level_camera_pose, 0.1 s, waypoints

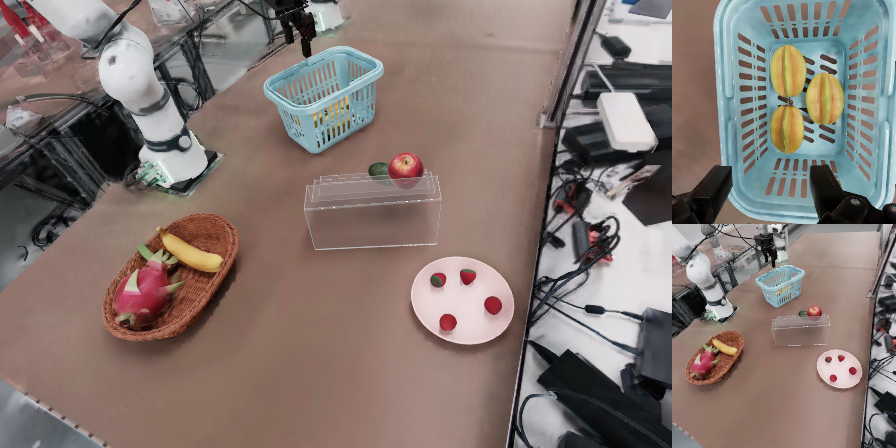R -166 468 1057, -8 99 10, 60 13 -79, 63. Camera 739, -10 75 66, 99 13 0
R458617514492599510560513421063

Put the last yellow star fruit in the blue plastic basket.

done
